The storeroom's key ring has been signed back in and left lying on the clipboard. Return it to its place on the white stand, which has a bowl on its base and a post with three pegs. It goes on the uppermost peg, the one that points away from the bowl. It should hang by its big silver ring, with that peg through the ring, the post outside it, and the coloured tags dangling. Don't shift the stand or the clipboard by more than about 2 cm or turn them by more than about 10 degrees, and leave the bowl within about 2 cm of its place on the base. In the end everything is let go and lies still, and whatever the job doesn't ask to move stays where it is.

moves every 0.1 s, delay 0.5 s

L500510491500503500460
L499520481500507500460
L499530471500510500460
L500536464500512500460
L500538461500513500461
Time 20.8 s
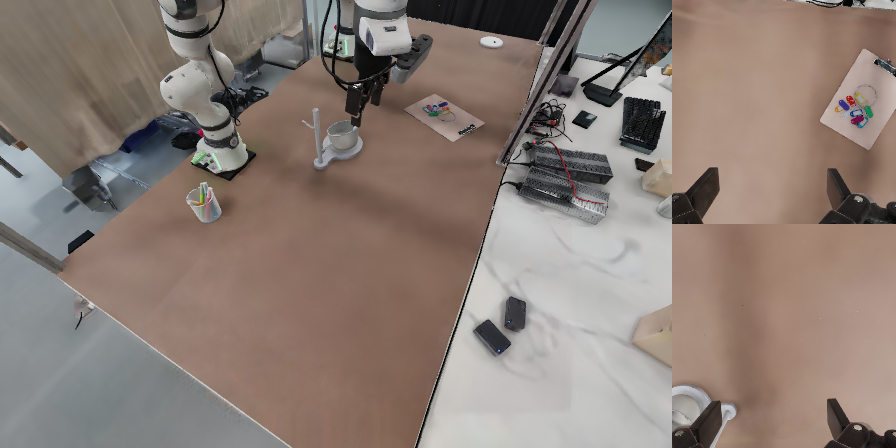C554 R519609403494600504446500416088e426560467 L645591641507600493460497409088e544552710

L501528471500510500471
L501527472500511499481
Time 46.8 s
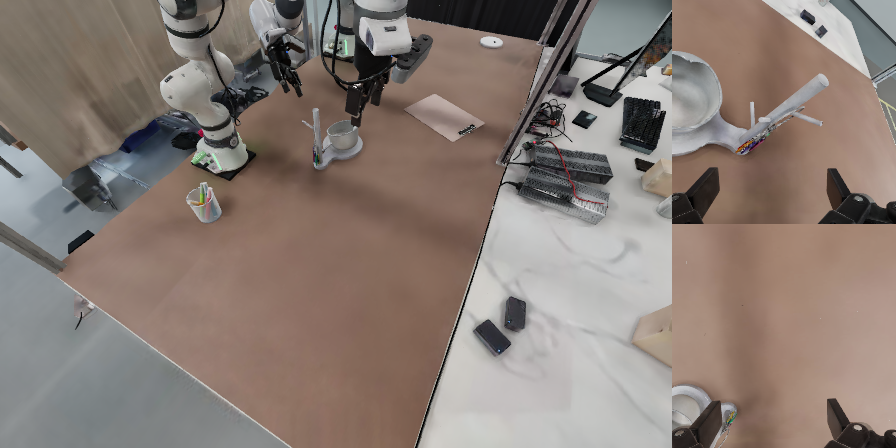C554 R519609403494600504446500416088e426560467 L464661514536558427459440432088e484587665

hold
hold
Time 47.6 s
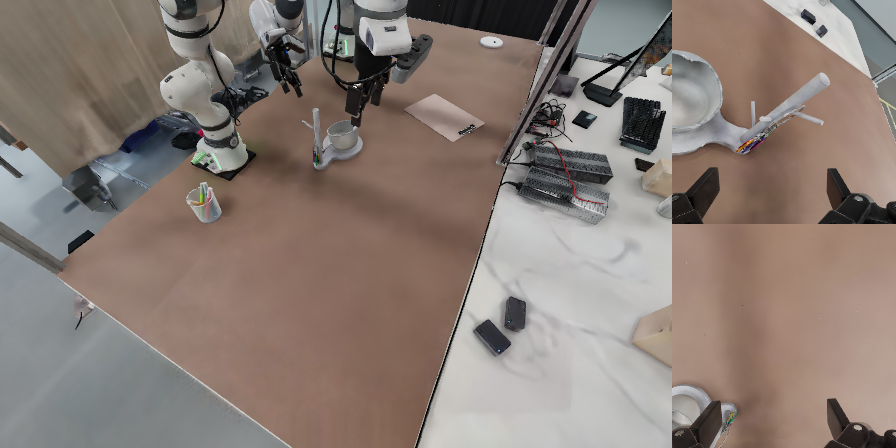C554 R519609403494600504446500416088e426560467 L464662514536558427459440431088e484587665

hold
hold
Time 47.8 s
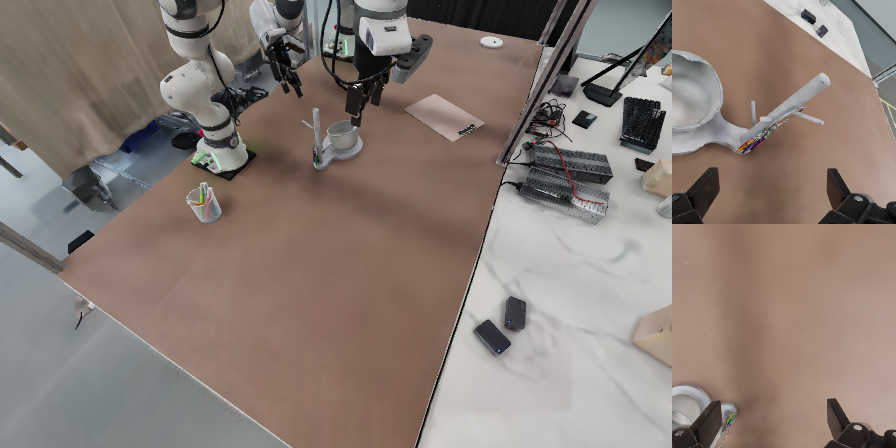C554 R519609403494600504446500416088e426560467 L464662514536558427459440431088e484587665

done
